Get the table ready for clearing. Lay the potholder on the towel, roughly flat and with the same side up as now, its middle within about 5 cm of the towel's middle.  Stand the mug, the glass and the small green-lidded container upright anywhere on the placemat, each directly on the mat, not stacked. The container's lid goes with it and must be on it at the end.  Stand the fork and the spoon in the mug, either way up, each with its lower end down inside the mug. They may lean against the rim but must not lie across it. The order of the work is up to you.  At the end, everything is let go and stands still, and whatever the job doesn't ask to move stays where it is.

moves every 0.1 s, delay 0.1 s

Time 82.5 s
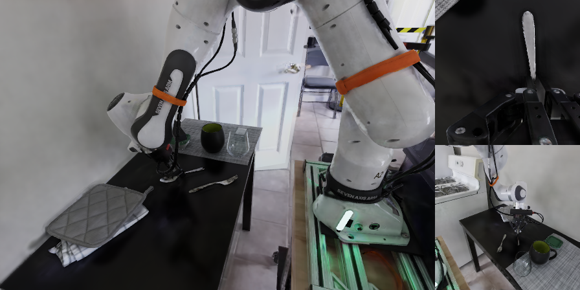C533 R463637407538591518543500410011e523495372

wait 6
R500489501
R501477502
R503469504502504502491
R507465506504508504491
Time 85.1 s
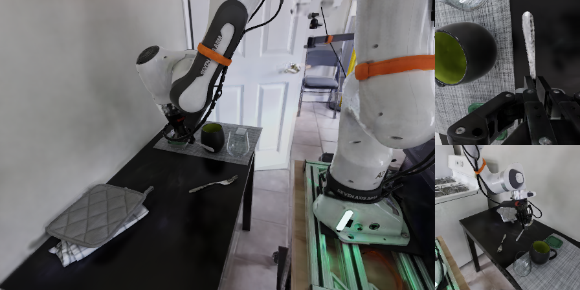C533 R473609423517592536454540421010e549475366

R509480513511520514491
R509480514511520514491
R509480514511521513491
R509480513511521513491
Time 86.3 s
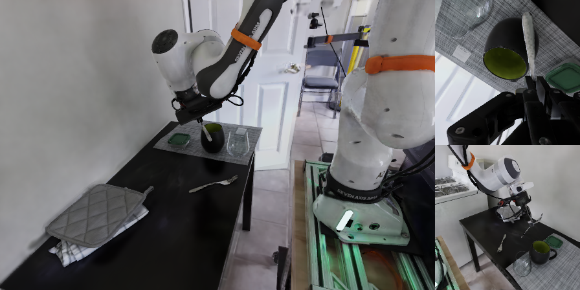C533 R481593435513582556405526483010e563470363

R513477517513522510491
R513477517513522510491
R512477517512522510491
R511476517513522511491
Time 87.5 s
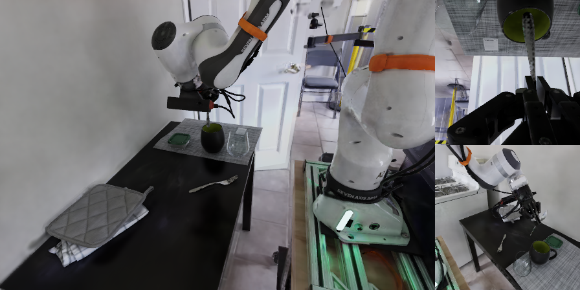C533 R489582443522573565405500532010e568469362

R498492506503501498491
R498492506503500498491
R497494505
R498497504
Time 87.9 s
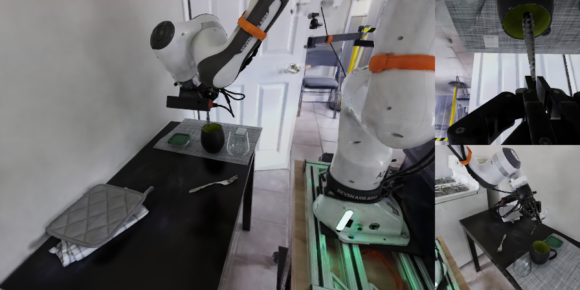C533 R489580444522571566405500532010e568469362

R499500503
R500501502
R500502502
R499502501
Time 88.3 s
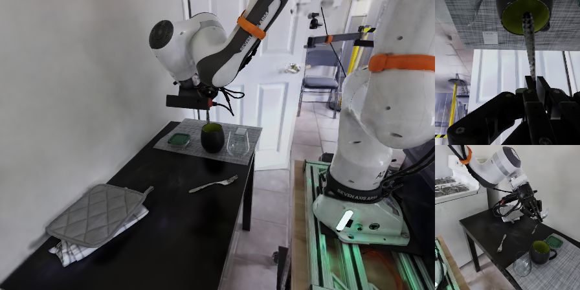C533 R489580444523571567405500532010e567469362

R499502501
R499502500
hold
hold
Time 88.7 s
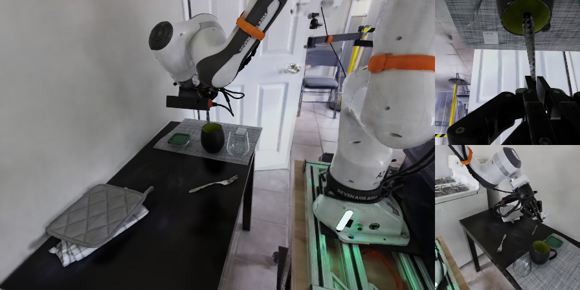C533 R489580444523570567405500532010e567469362

hold
hold
R502503509
R505507518
R506516524
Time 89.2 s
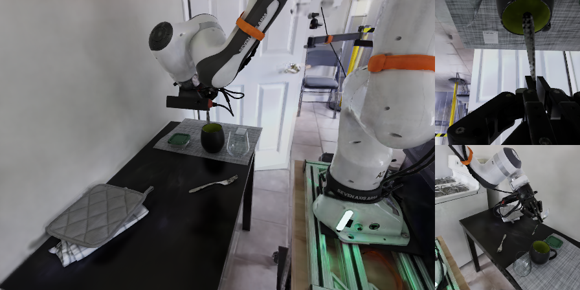C533 R489580446524570567405501532010e566469363

R506525527
R503533520
R500538513
R497540506
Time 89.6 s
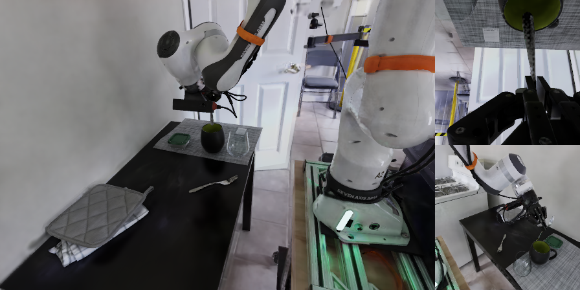C533 R492587452524570567405502533010e562471365

R495541503
R495540502
R496537502
R496529503
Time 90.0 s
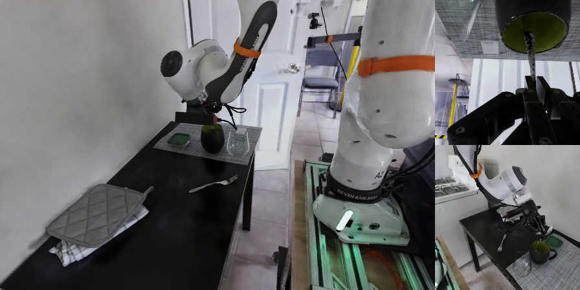C533 R492599452524570567405502532010e554473368

R497524503
R497519503
R497517502499500503491
R497515502499500503491
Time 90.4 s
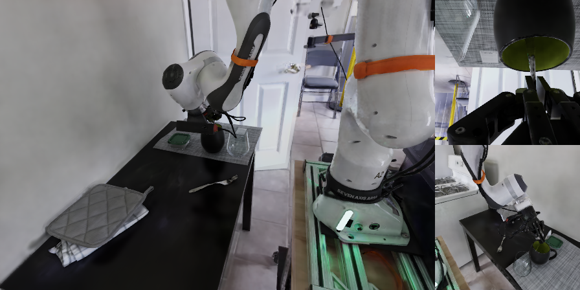C533 R492605453525570567405502532010e549475369

R497513502
R498510502
R498510502
R498511501
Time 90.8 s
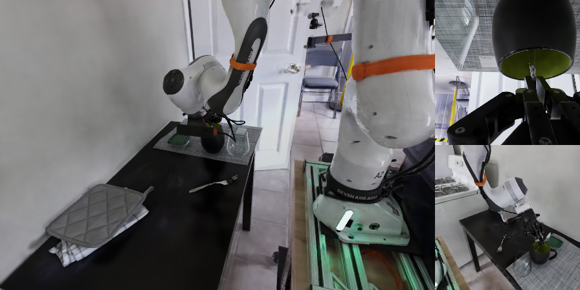C533 R492608453525570567406502533010e547477370

R498511501
R498509501
R498506502
R498504502
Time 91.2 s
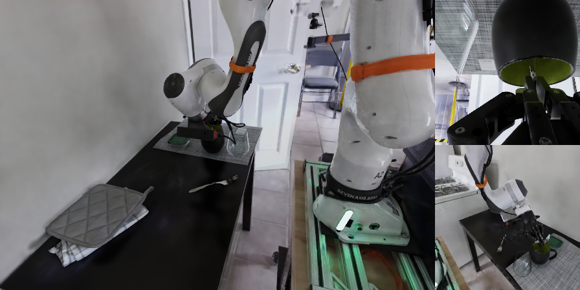C533 R491610453525570567406502533010e546477371

R498502502
R498502501499499502521
R499502501499499502521
R500502500499500502521
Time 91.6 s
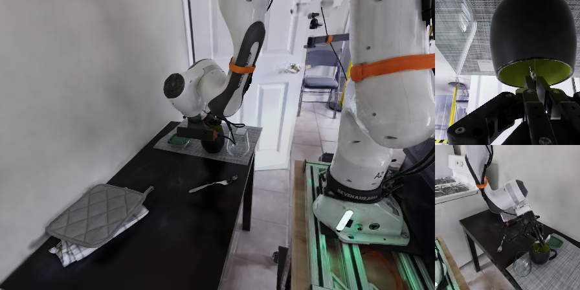C533 R491610453524570567405501532020e546478371

R500501499499500501511
R500501498
R500501498
R501501498
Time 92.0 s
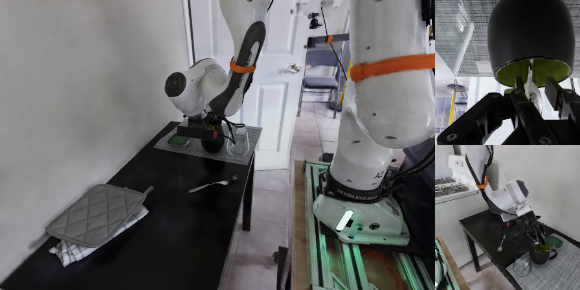C533 R491611454523571567405500532031e546478371

R501501498
R501500498
R501500498
R501500498
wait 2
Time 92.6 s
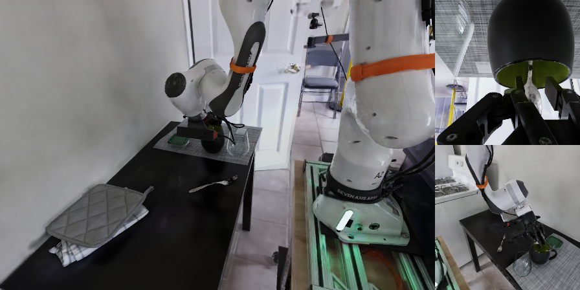C533 R491611453523571567405500532031e546477370

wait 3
R498491492
R496483484
R494474474
R495467466
R499470464497504501500
R504475465493507502500
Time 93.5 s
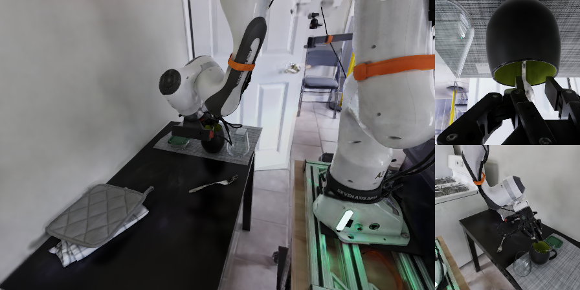C533 R487606445522572566406498534031e549475368

R508483470488511504500
R511488474485513506500
R512493475484514507500
R512497475483515508500
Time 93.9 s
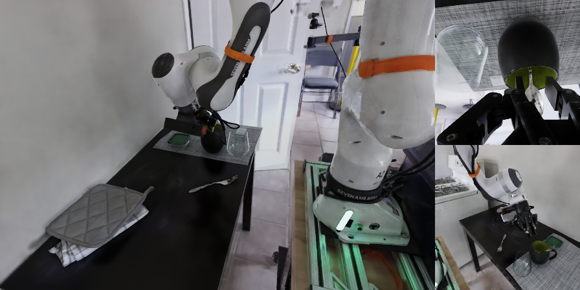C533 R488603436524581553412496547031e554473366

R511500475483515509500
R509502475483515510500
R509503475482515511500
R509503475482514511500
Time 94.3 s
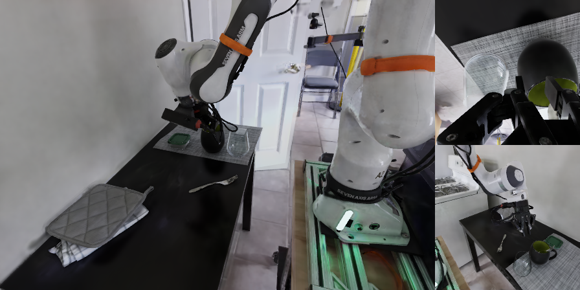C533 R490605429524591534423497563031e558472366

R509503475482514511500
R509503475483514512500
R508503475483515512500
R508503475483515512500
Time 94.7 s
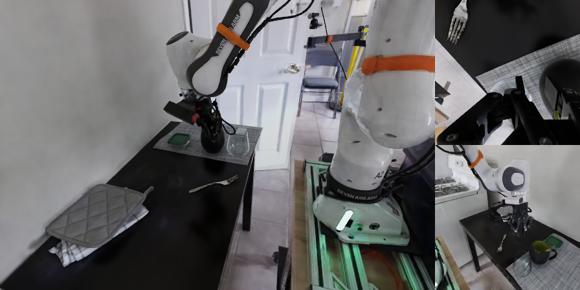C533 R492607421518597513435501576031e562471366

R508502475483515512500
R508502475483515512500
R508502475483515512500
R508502475484515513500
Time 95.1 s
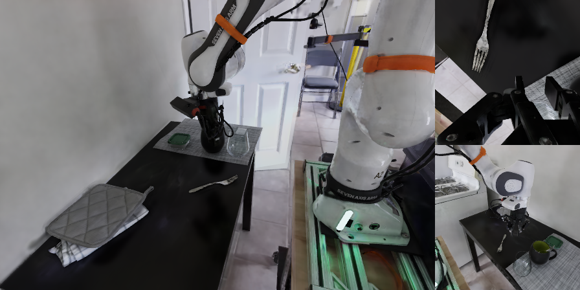C533 R494610414508599493450510586031e565470366

R508502476485514512500
R507501479487512511500
R506500482489510510500
R504498489493506507500
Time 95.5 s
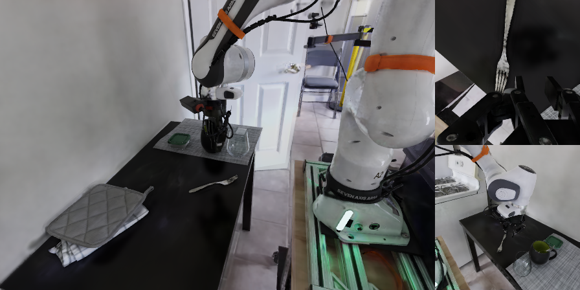C533 R495612407496598479462518591031e567469366

R503497491494505506500
R502496491494504506500
R502497490494505507500
R503497490494505507500
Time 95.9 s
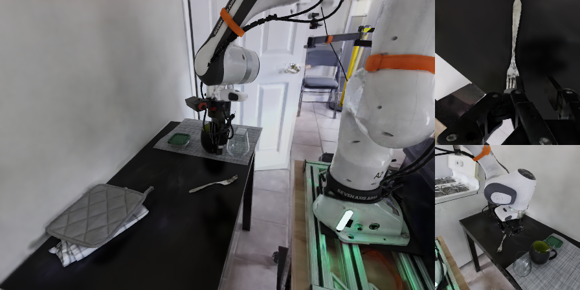C533 R496613404490596473468522592031e569469365

R503497492495503506500
R502496494496503505500
R501496494497502505500
R501495496498501504500
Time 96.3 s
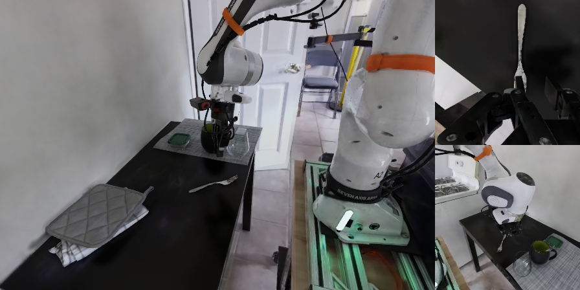C533 R497613402486594470472526592031e569469366

R501495497498500504500
R500495498499499503500
R500495499499499503500
R500495499
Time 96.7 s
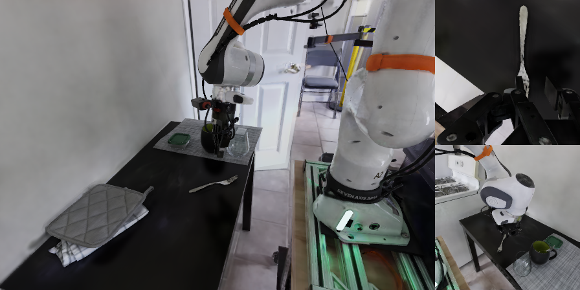C533 R497613402485594469472526592031e570469365

R500495499
R500495499
R500496499
R500497498
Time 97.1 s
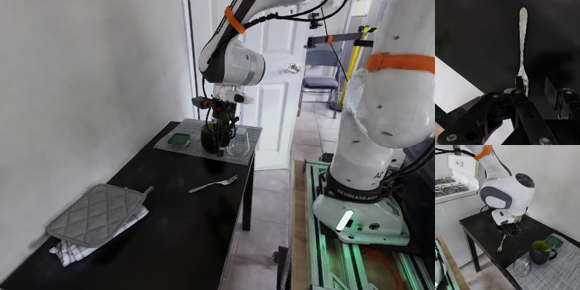C533 R497612402483593469471526592031e571469365

R500499497
R500500497
R500501498
hold
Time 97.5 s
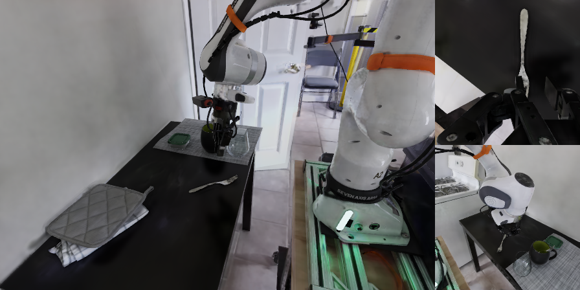C533 R497612402483593468471526592031e572469365

hold
hold
hold
hold
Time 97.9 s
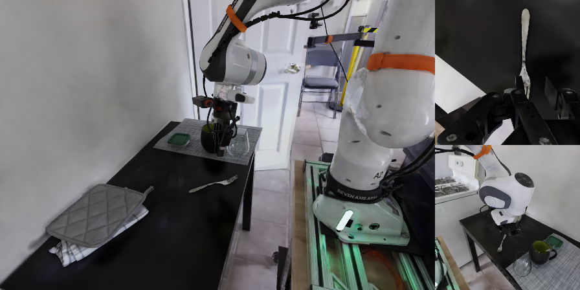C533 R497612401483593468471526592031e571469365

hold
R497510497
R495521493
R494533489
R493544488
R493548489503500498500
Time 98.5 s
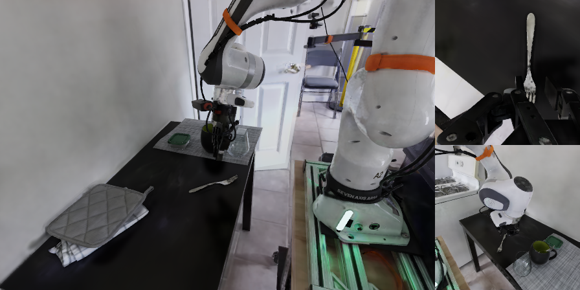C533 R495616397481592465471529591031e566470366

R494546492504500497500
R495539496504499497500
R494532500504499498500
R493527503504499499500
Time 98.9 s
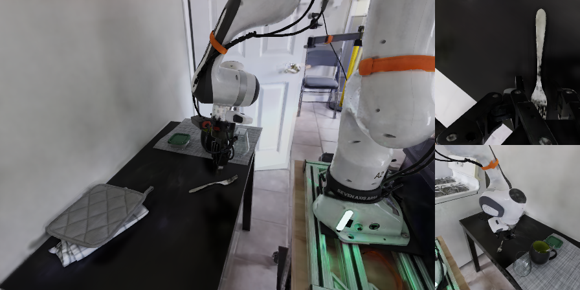C533 R494627393482592465471529591031e556473367

R494523504504500499500
R495520504504500499500
R495518505504500499500
R496516505504499499500
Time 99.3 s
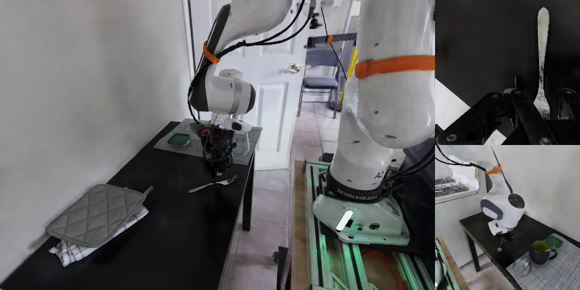C533 R493632391482592465471529591031e551475368

R496516505504499499500
R496516505504500499500
R497515505504500499500
R498512506504500499500
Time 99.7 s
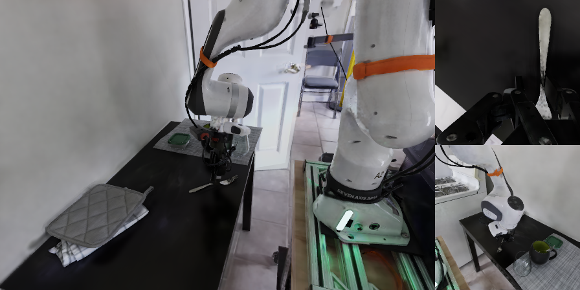C533 R493634391482592465471529591031e548476369

R499509507504499498500
R499507508504499499500
R499506508504499499500
R499506507504500499469
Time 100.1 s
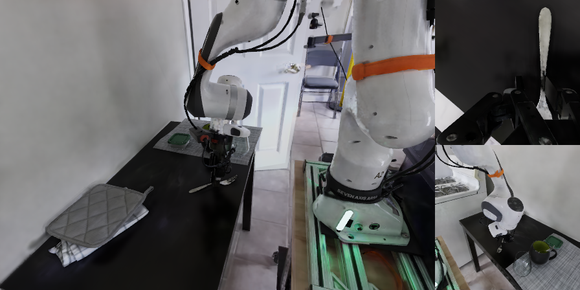C533 R492635391482592466471528591031e547477369

R499506506503500498469
R499505503502500499472
R499503502501500499482
R500501501501500499492
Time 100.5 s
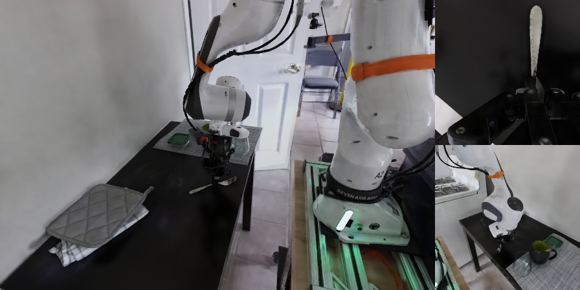C533 R492636392483593468470526592006e545477369

R501501501500501499495
R502501501500501499495
R502501501500501499495
R502501501
R502501500
R502501500
hold
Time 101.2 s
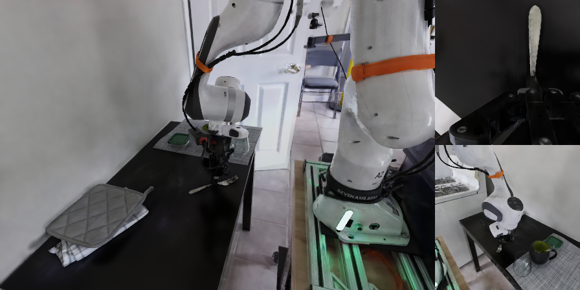C533 R492636392483593468471526592006e545477369

hold
hold
hold
hold
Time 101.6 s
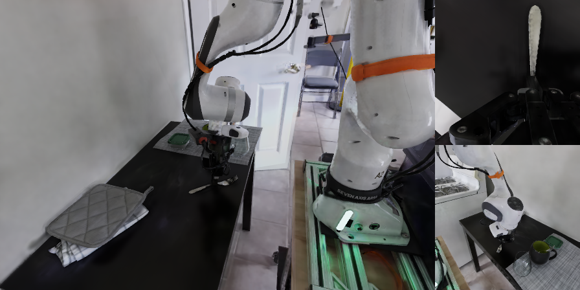C533 R492636392483593468471526592006e545477369

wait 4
R501489501
R501478502
R499466508503498496495
R496454511504498494495
R491448516507497490495
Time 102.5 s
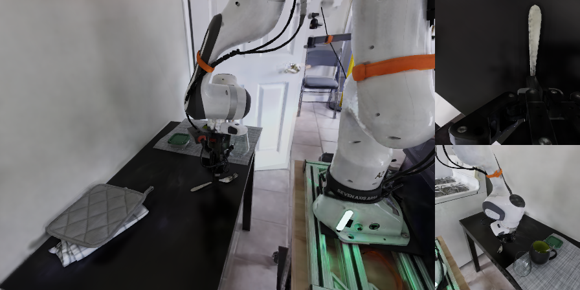C533 R493633397490596472471524593006e548476368

R488446519508496488495
R488449522509496485495
R490452526509496484495
R491455529509496482495
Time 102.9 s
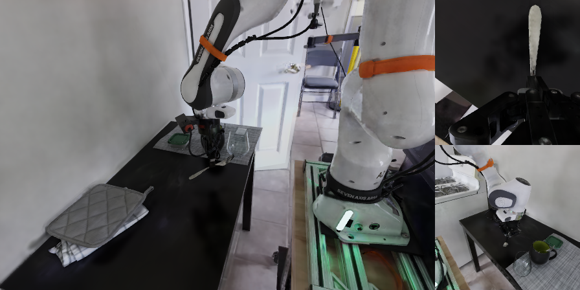C533 R490621404506598484470518594006e553473367

R492457531510496481495
R492458533510495481495
R491460534511495480495
R491461535511495479495
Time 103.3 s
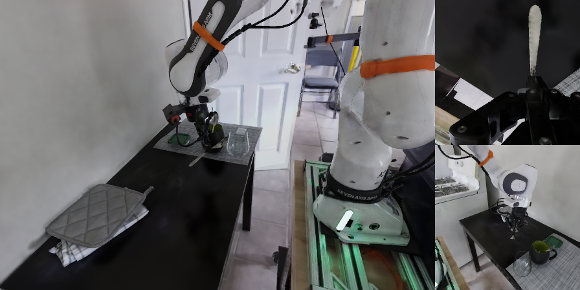C533 R488610413525597496468512594006e552474366

R490462536512495479495
R490462536512495479495
R490462537512495478495
R490461537512495478495
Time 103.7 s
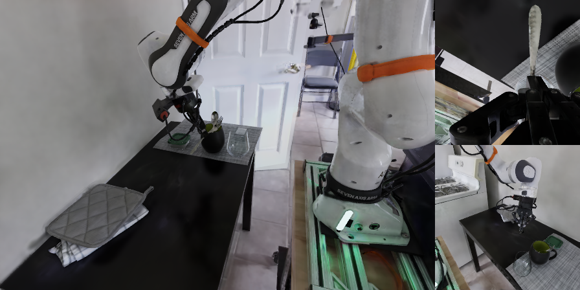C533 R486601423544589510464507593006e544477366

R490460537512495478495
R489460537512496478495
R489459536512496478495
R489459536512496479495
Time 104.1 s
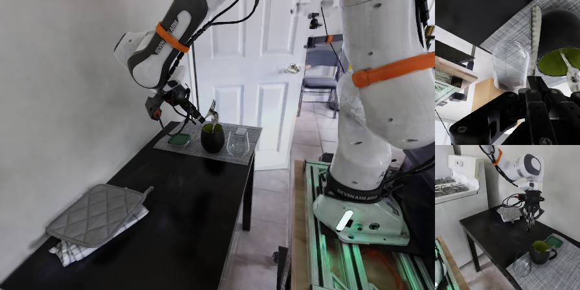C533 R483592434560576525460502592006e535483366

R490460535511496479495
R492465528508497482495
R494471521505498486495
R496478513501498490495
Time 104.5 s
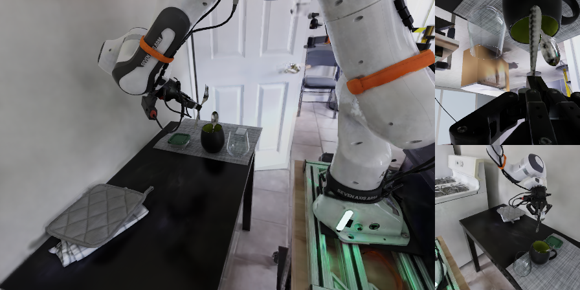C533 R480584443570561536457496590006e526490365

R499482507498499493495
R501484503497499495495
R503484501496500497495
R504485500496500497495
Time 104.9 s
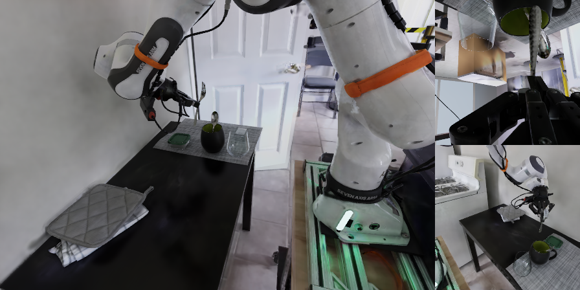C533 R479584445572558538456495590006e523493365

R504485500495500497495
R503488499496500498495
R502493499497500499495
R502497498
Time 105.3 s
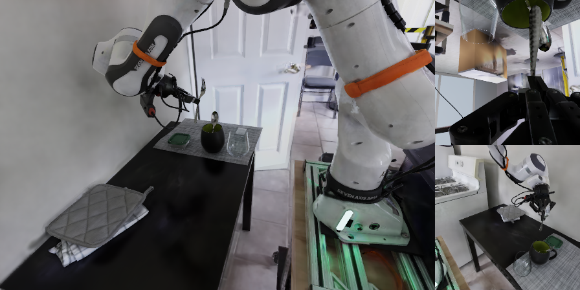C533 R480580445574556537456499590006e523493365

R502500498
R502501498
R501501498
R501501498
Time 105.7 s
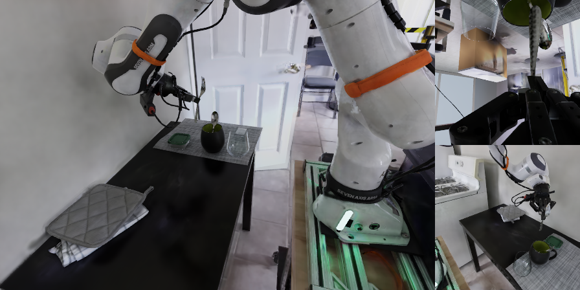C533 R480580445574556537456500590006e523493365

R501501498
R500501498
R500501498
R500501498
R500501498
hold
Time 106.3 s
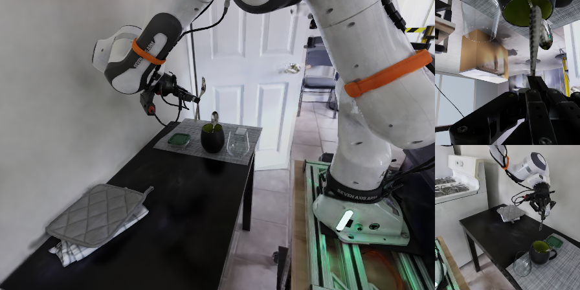C533 R480580445574557536456500590006e523492365

hold
hold
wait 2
R511504505
R520506510
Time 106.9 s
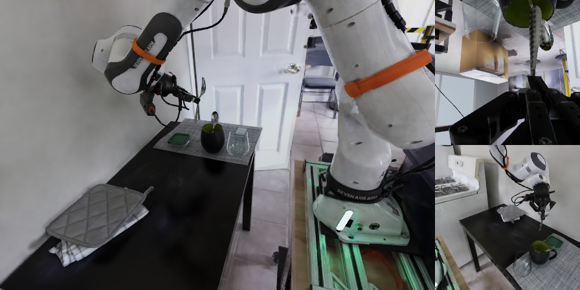C533 R481580445574557536456501590006e524492366

R529511516
R533515522
R527523521502498502495
R521529517502497501495
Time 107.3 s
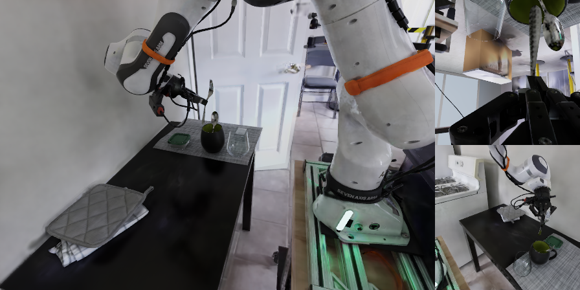C533 R489584448575558533458503591006e526490367

R511535511503497501495
R504538508504497501495
R499540508505498501495
R496539508505498500495
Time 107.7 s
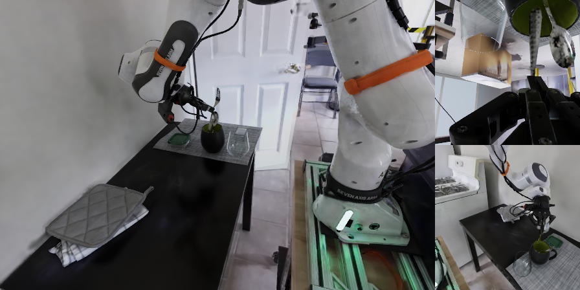C533 R493594449574559533457504590006e526491368

R495532509505499500495
R495529509504499500495
R495525509504499500495
R495523509503500501495
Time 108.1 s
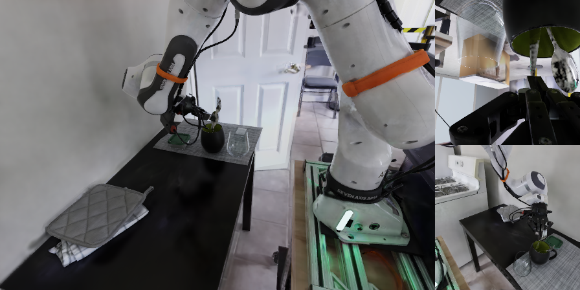C533 R493602449574558535456503590006e523493369

R494521508503500501495
R494519508503500501495
R494516507503500501495
R493515507503500501495
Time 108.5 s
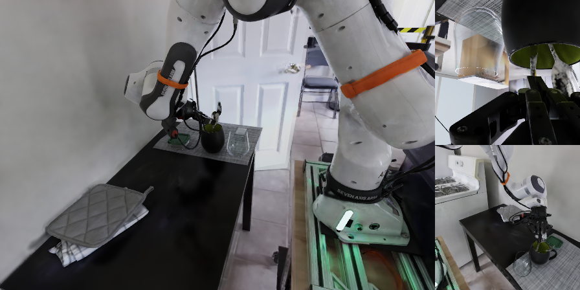C533 R494606449574557535455503589006e522495369

R493515507503500502495
R493517507503500502495
R494515507503501502495
R494513507503501501495
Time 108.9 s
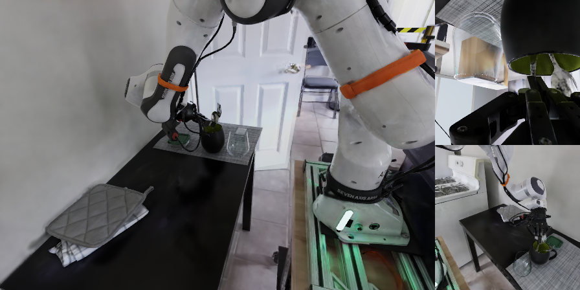C533 R493608449574558535455503589006e521496370

R494510507503501501495
R493509507503500501495
R493508507503500502495
R493507507503500502525
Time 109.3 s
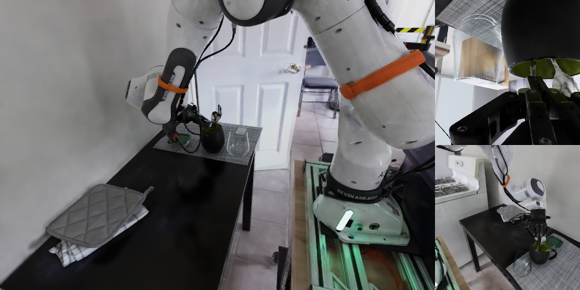C533 R494609449574558535455503589006e520497370

R494506507503500501525
R496504506502500500524
R497502504501500500521
R498501503501500500511
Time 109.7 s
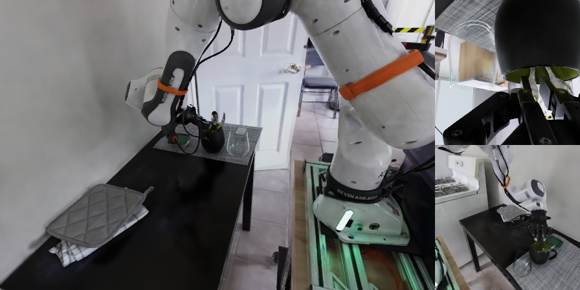C533 R492611451573558536456500590028e519498370

hold
hold
R501498500
R502498500
